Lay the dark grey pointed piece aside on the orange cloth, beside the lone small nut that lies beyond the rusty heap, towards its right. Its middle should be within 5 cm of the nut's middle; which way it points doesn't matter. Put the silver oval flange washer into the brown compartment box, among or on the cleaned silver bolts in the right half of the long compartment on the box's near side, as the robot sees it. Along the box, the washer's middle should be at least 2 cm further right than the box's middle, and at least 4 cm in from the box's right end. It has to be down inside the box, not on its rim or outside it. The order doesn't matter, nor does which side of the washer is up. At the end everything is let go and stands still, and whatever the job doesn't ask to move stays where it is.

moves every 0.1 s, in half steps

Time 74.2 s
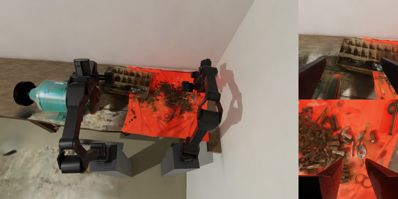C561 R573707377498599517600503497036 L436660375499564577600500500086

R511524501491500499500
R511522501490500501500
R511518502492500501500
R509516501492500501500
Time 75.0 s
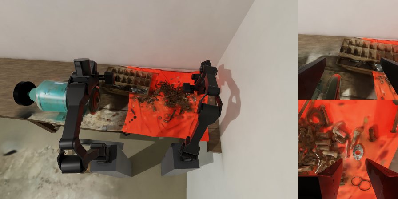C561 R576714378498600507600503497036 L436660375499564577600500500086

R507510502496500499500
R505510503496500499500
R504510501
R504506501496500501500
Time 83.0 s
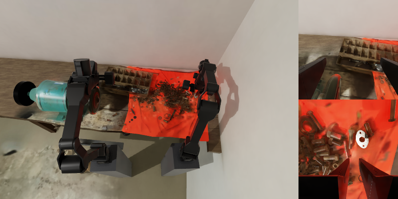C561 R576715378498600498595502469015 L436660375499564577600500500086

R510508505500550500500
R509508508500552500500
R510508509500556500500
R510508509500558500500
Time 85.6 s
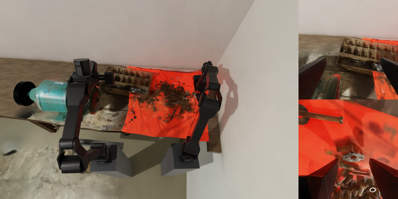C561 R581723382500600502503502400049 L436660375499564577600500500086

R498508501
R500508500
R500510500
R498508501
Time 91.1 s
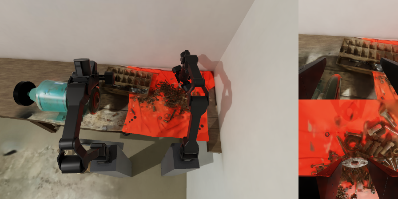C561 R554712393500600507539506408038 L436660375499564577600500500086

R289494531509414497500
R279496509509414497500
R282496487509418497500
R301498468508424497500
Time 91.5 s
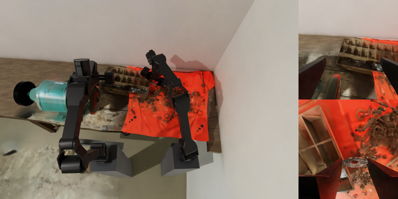C561 R511712396495599511584510447038 L436660375499564577600500500086

R332500460506434498500
R373500461506450498500
R425502473504472499500
R471500489502490499500
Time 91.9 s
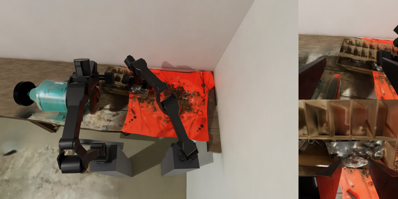C561 R484712389491599512598511481038 L436660375499564577600500500086

hold
R503500503
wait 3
R501502502
R501506502
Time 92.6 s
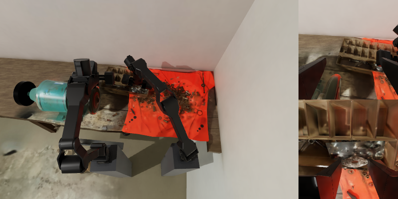C561 R484712389491599513598511481038 L436660375499564577600500500086

R498508501
R498510501
R500510500
R499510503
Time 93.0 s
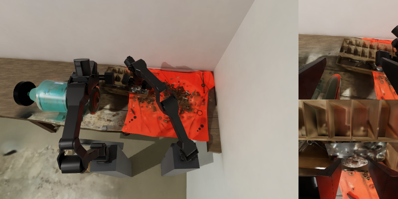C561 R484714389491599512598511481038 L436660375499564577600500500086

R499510503
R499512503
R498510501
R497506499
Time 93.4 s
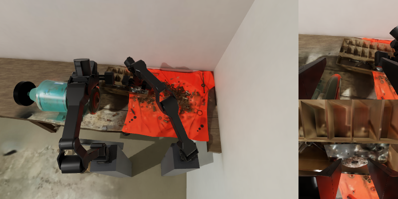C561 R483716389491599513598511481038 L436660375499564577600500500086

R502508499
R500508500
R500510500
R501508502
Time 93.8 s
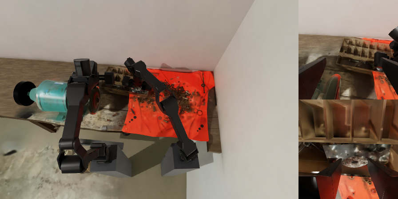C561 R483717389492599512598511481038 L436660375499564577600500500086

R500512500
R502510499
R500510500
R500508500
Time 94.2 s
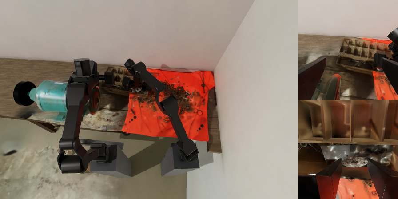C561 R483719389492599512598511481038 L436660375499564577600500500086

R500508500
R500510500
R500510500
R500510500
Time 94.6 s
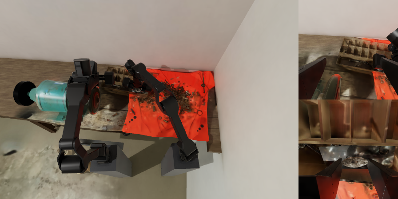C561 R483721389492599512598511481038 L436660375499564577600500500086

R500510500
R500508500
R500508500
R500508500
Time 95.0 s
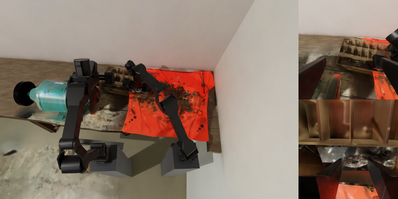C561 R483722389491599513598511481038 L436660375499564577600500500086

R501512497
R500510500
R500510500
R499510498
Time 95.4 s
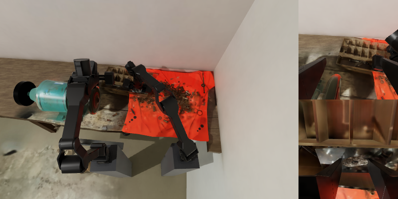C561 R483724389491599513598511481038 L436660375499564577600500500086

R501512497
R500500500
R500500500
hold
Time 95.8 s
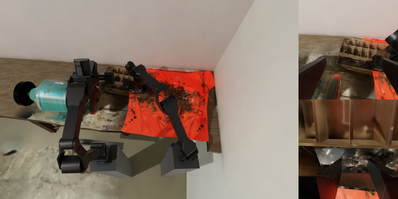C561 R483724390491599513598511481038 L436660375499564577600500500086

hold
hold
hold
R500500500500500500514
R500496500500500500512
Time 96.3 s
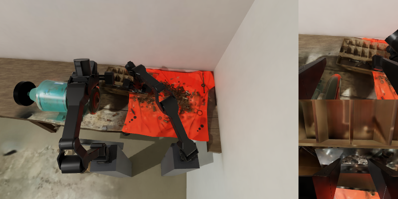C561 R483724390491599513598511481043 L436660375499564577600500500086

R500484500500500500507
R500474500
R499460498
R499452498
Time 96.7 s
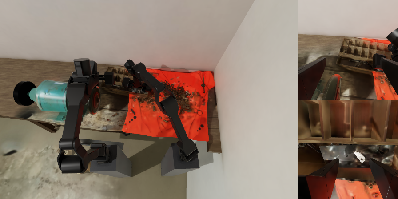C561 R483719389492599512598510481049 L436660375499564577600500500086

R496442487
R495440474
R495462480
R498484494
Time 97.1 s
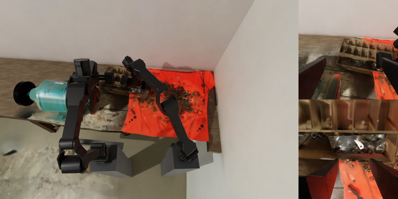C561 R482710386492599512598511481049 L436660375499564577600500500086

R501496502
hold
hold
hold
R494504487499492498500
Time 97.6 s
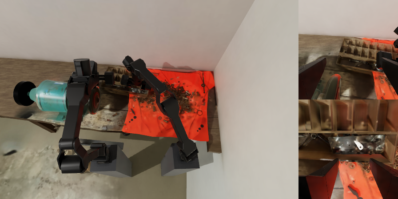C561 R482710386492599512598510481049 L436660375499564577600500500086

R481518449496472493500
R472536404492448488500
R473548370489430485500
R483550362486426484500
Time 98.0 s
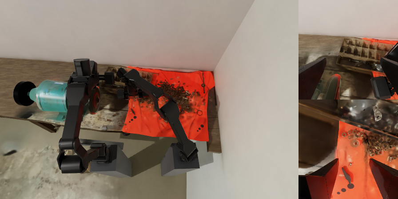C561 R478717367497600504598502518049 L436660375499564577600500500086

R494542377487436486500
R500526420491458492500
R504510467497482497500
R500500494
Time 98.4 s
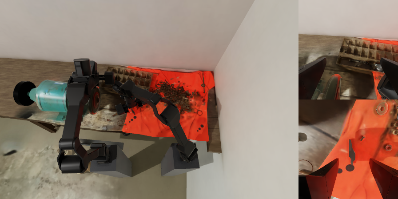C561 R477721353501600498591500542049 L436660375499564577600500500086

hold
hold
hold
R500502500500500500477
R498506501501500502477
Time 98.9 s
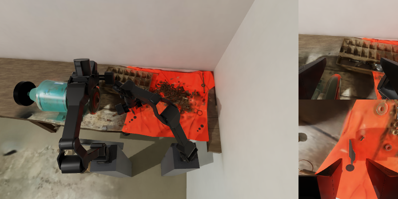C561 R477721353501600498591500542027 L436660375499564577600500500086

R497508499500500500489
R497510499500502500509
R497510499
R497510499
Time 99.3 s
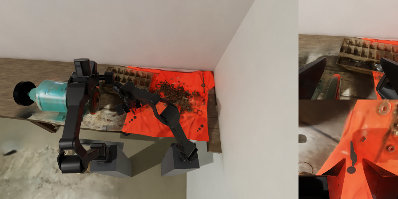C561 R477723353501600498591500541027 L436660375499564577600500500086

R498506501
R500506500
R502510499
R501512497
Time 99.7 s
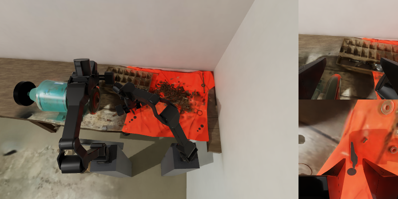C561 R477724353501600498591500541027 L436660375499564577600500500086

R500510500
R500510500
R500510500
R500510500
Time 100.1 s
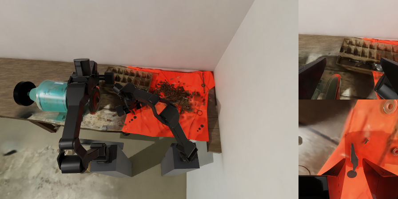C561 R477726353501600498591500541027 L436660375499564577600500500086

R500510500
R502510499
R502510499
R500510500
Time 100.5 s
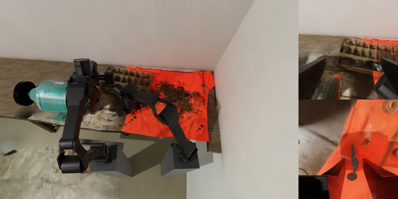C561 R477728353501600498591500541027 L436660375499564577600500500086

R500512500
R500500500
R500500500
R502502499
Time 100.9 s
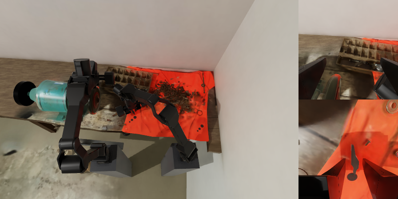C561 R477728353501600498591500541027 L436660375499564577600500500086

R502498499
R502498499
hold
R501500497500500500473
